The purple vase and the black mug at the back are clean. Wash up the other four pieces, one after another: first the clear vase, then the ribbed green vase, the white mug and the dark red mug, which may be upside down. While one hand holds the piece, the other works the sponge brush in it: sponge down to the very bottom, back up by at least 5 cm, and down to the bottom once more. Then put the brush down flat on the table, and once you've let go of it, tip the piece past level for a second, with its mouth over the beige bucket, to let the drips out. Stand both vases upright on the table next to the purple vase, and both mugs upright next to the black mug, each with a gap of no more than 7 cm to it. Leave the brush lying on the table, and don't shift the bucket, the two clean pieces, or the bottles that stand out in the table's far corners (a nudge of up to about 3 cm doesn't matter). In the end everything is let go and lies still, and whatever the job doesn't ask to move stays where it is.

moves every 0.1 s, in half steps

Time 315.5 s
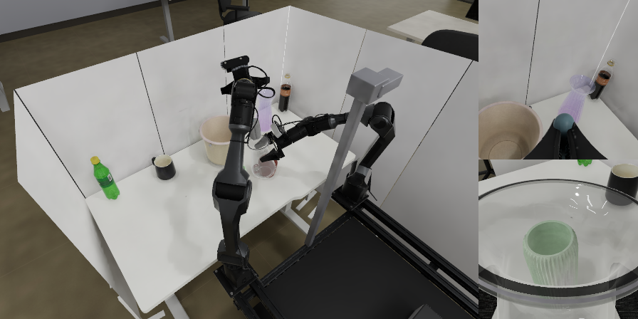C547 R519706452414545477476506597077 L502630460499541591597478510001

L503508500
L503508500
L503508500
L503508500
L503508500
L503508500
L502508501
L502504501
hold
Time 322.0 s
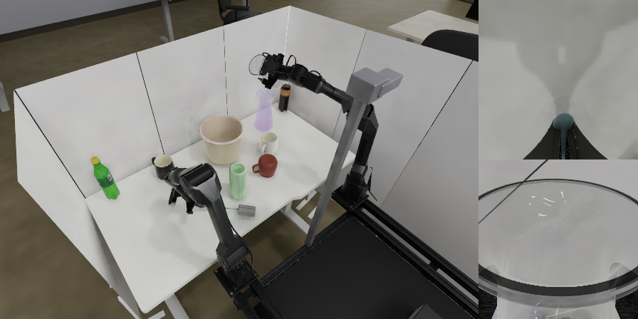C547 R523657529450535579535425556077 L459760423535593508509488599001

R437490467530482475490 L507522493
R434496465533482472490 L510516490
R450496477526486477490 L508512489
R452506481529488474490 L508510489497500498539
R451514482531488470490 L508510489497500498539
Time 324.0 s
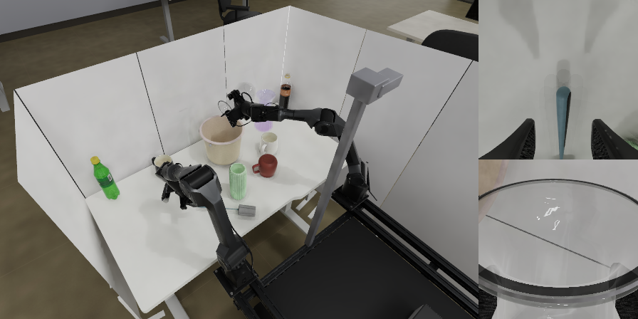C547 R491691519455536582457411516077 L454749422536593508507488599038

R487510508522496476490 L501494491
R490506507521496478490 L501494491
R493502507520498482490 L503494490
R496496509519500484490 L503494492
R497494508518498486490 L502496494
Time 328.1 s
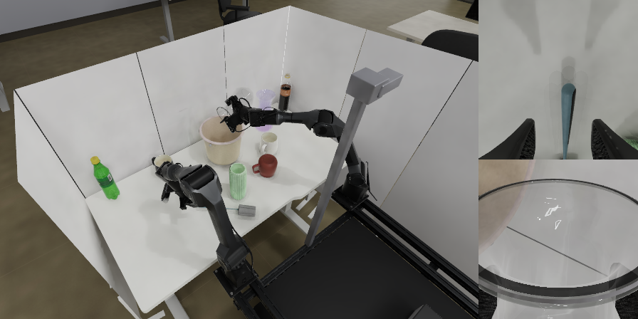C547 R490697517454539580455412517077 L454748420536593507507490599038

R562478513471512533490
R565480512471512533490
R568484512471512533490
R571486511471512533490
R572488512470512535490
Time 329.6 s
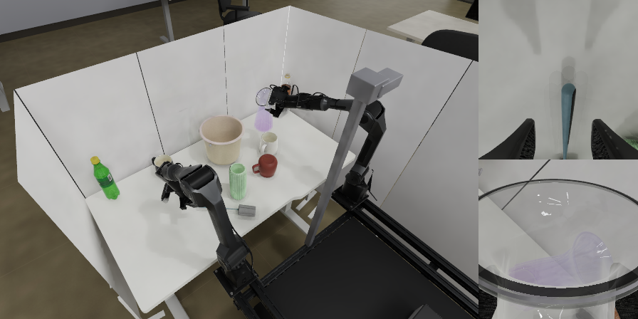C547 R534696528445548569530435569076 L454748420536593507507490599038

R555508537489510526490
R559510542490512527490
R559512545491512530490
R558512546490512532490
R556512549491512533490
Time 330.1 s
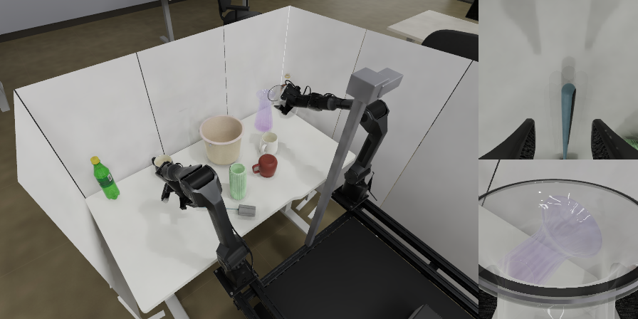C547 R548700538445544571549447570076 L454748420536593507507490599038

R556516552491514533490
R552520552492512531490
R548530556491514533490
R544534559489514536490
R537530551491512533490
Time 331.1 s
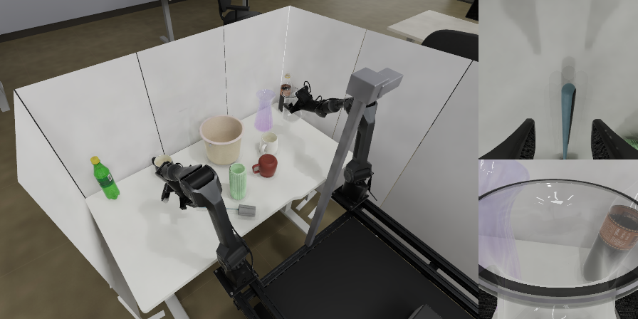C547 R563717559447536577577482562076 L454748420536593507507490599038

R500542559495512538490
R500544549497510532490
R502540536500508524490
R503530527503506520490
R504518522506504516490
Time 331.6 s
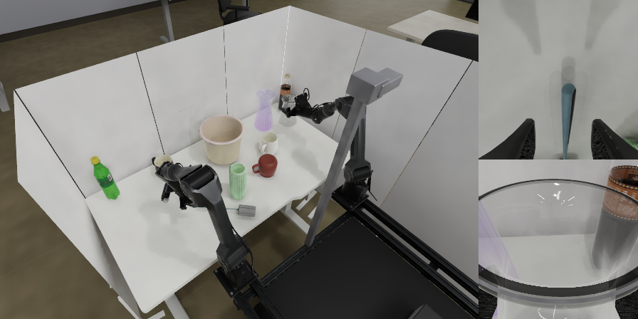C547 R563730565447535577582496558076 L454748420536593507507490599038

R505510521508504513490
R504502518508504513490
R504498515509504511490
R503494512507502510490
R505494511509502509490
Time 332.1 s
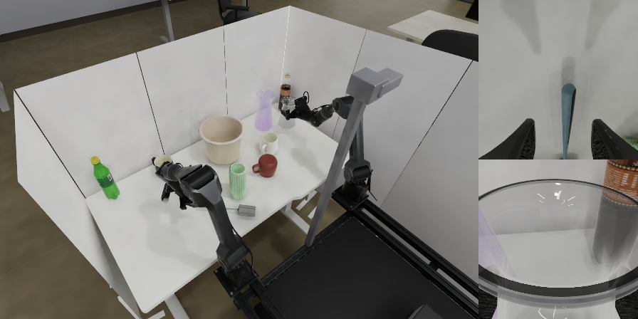C547 R563735566447533578583499556076 L454748420536593507507490599038

R505500511509502509490
R506504509507502507490
R507504507505502506490
R508504506504502505490
R508504506502502504490
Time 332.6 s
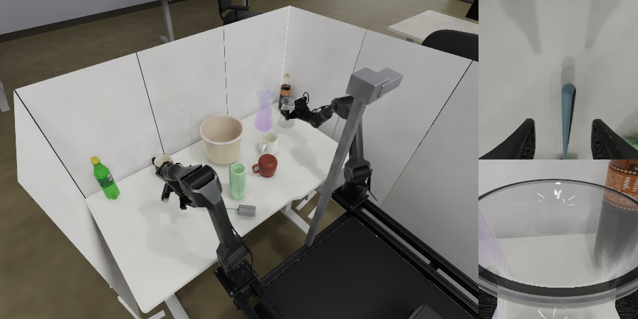C547 R562735567446530579582498557076 L454748420536593507507490599038

R508504506501504506490
R508504506501504506490
R508504506
R507504505
R508504503
R508504503
R507504505
R507504505
R508504503
R508504503
R508504503
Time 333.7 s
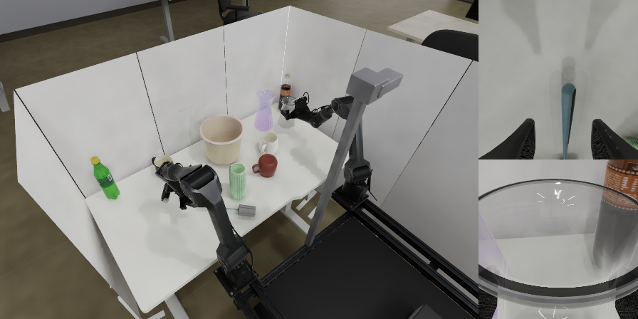C547 R562735567446530579582499557076 L454748420536593507507490599038

R507522505502502504524
R507542505502502504524
R508544503500502503519
R511554498496502499500
R522544483492502497500
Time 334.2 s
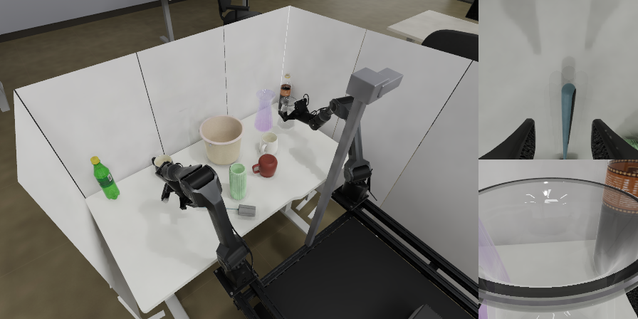C547 R562736568445525580582499557099 L454748420536593507507490599038

R529532469492502497500
R543522447491502496500
R550512430492502497500
R553504422492502497500
R534502414493496495500
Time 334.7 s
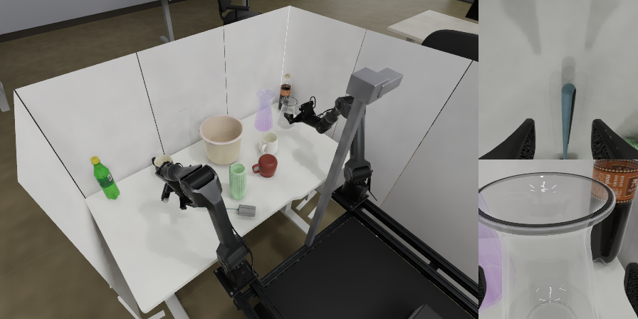C547 R569734559446525581583500555099 L454748420536593507507490599038

R519500408492492494500
R507500404490490493500
R503508424490492493500
R494512422490490493500
R484514415490488493500
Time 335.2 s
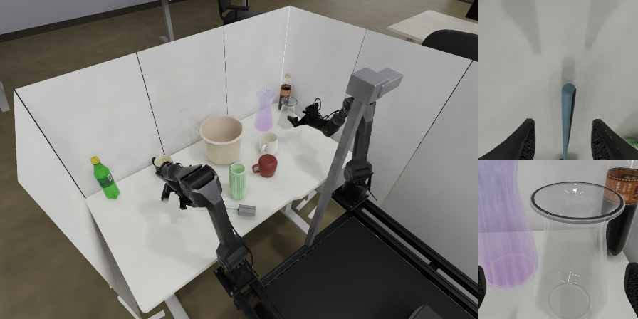C547 R570727545443525578580498560099 L454748420536593507507490599038

R475514404489484492500
R481518420489488492500
R478520421489486492500
R474524415488484489500
R469522406488482489500
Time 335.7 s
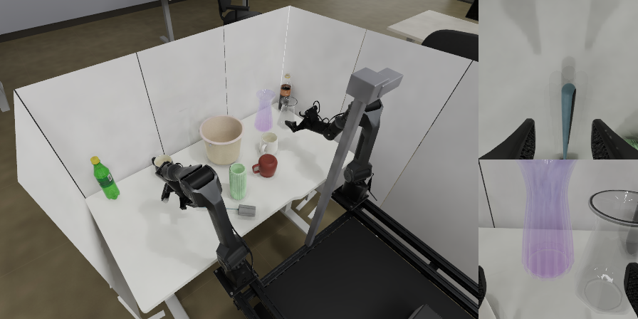C547 R564723530435526572574497567099 L454748420536593507507490599038

R476526424488486489500
R475532425488486489500
R472536419487484488500
R468536411487482488500
R481536430488486489500
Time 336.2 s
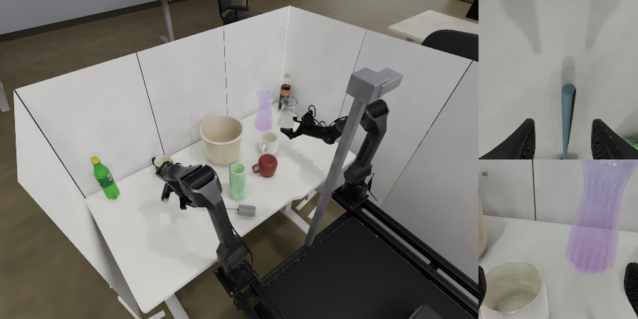C547 R556721516427528563564496576099 L454748420536593507507490599038

R481536430488486489500
R476536424488484489500
R469536412489480487500
R483536431489486487500
R484536432489486487500
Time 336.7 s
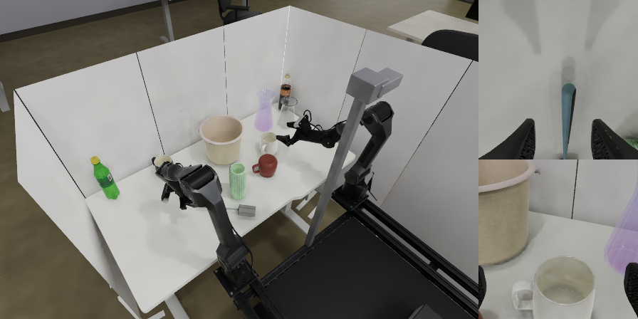C547 R548720503420529553554495584099 L454748420536593507507490599038

R480536424489484487500
R474536413488480486500
R486538431489486487500
R487538432490486486500
R485538425490484486500
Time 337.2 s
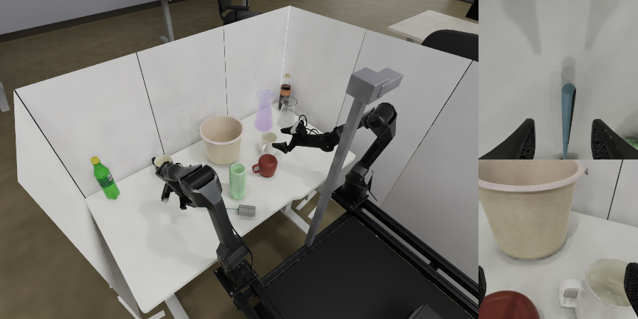C547 R541720489415531542543496590099 L454748420536593507507490599038

R480536414492480484500
R489536433492484484500
R490538434492484484500
R486538426492482484500
R479536416492480484500
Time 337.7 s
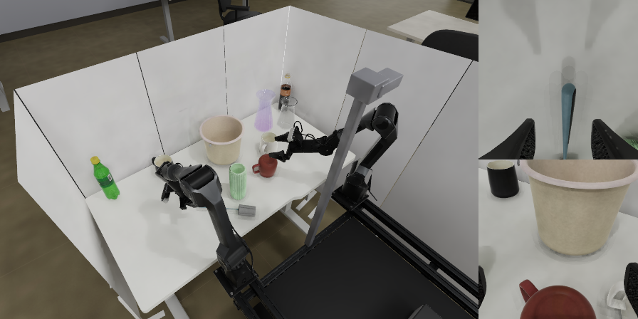C547 R535720474411534529529496596099 L454748420536593507507490599038

R486534436493486485500
R484530440493486485500
R480528432493484485500
R475530421494480484500
R486532441494484484500
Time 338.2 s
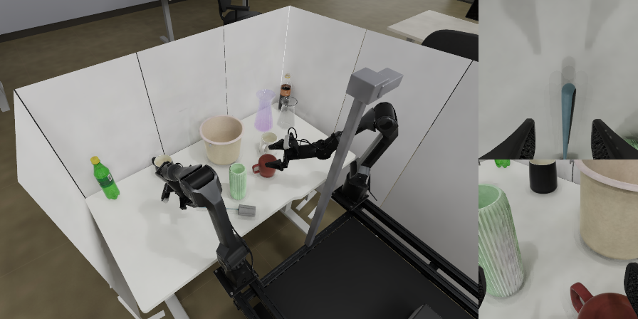C547 R529720460409537517517498598099 L454748420536593507507490599038

R486536441496484482500
R485540438496484482500
R485540435496484482500
R490540446496488482500
R497540463497492483500
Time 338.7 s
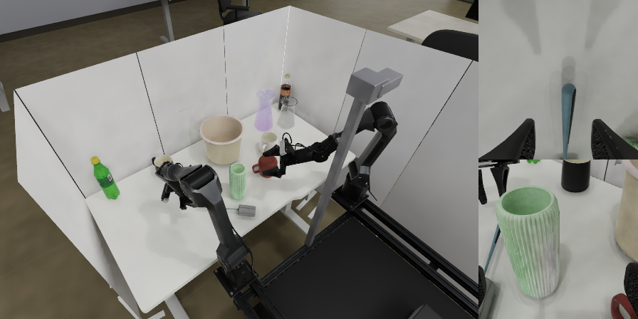C547 R524719449408540507507499600099 L454748420536593507507490599038

R498540472499492484500
R501540474499492484500
R501540474499494484500
R503540475499494484500
R503528485501496488500
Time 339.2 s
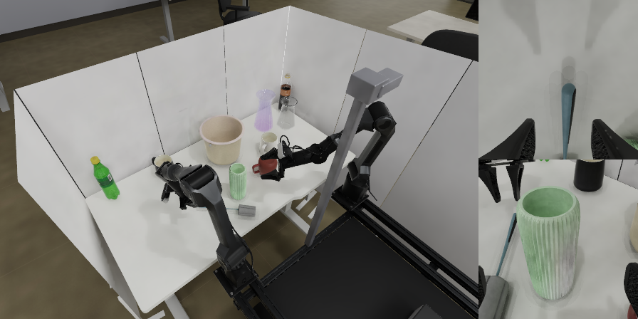C547 R522719445409541503503499600099 L454748420536593507507490599038

R505516493500498493500
R506518495500498493500
R508522496500498493500
R508524496499500492500
R508526496499500492500
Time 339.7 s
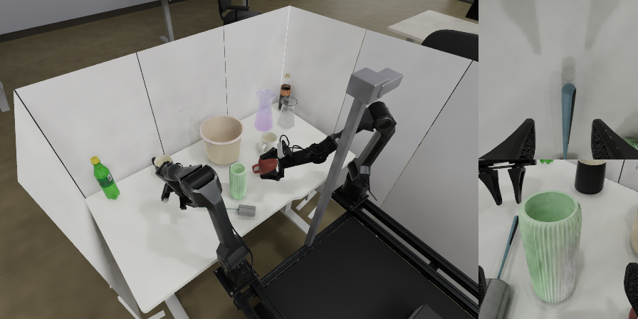C547 R522719444408540503503499600099 L454748420536593507507490599038

R508526496499498492500
R510524497499498492500
R510526497499500492500
R510526497500500490500
R508526499501500491500
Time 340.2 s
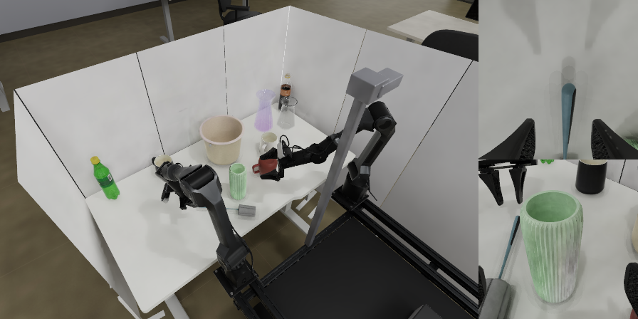C547 R522719444408540502502499600099 L454748420536593507507490599038

R508526499501500491500
R510526497499498492500
R510526497499498492500
R510526497499500492500
R510526497500500490500
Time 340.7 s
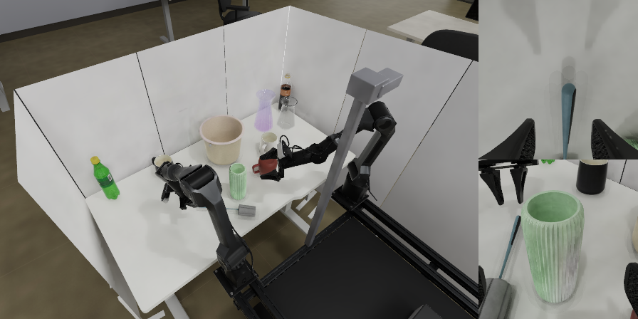C547 R522719444408540502502499600099 L454748420536593507507490599038

R510526500499500492500
R508526499499500492500
R508526499499500492500
R508526499501498491500
R495532497500498493500 L502504504499500504500
R483540496499498494500 L505510506499500509500
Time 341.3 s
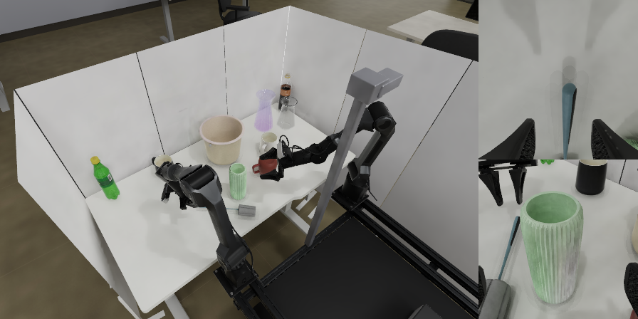C547 R521719444408539502502499600099 L455749420536593507507490599038

R459552495500500497500 L505520511497500518500
R440560494500500500500 L508528516497500525500
R436560494500498503500 L507530517496500527500
R435560495500498503500 L505534513496500529500
R432558496499500502500 L503538512495500531500
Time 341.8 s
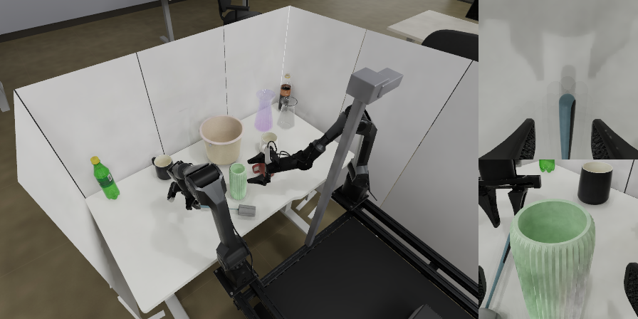C547 R507725444406534503502498600099 L457754422521598502509496600038

R436556496499498502500 L502536511495500531500
R449552496 L499536512497500532500
R459548495498498499500 L499536509497500532500
R477542498 L499530509498500523500
R488538499 L499520509498500516500
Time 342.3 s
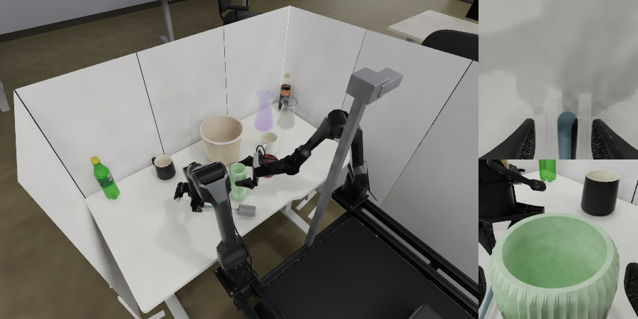C547 R496729444404529502502499600099 L457760422502600499509501600038

R501536498500500493460 L498514506500500510461
R504534498499500492460 L499510504499500504461
R508534499500500490460 L502508504500500503476
R508534499499500492460 L502508504500502500495
R508536499500500490460 L501508506
